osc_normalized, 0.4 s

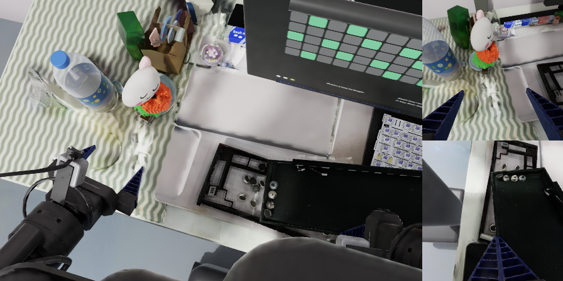R 187 -112 96, 4 54 -84, 98 14 14, 2. L 208 326 141, 82 -12 -55, -15 -99 -2, 103. Camera 145 38 866, 19 16 -97, 27 -96 -11

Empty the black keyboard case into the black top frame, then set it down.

[-0.116, 0.030, 0.048, -0.037, 0.319, -0.118, 1.00, 0.000, 0.000, 0.000, 0.000, 0.000, 0.000, -1.00]
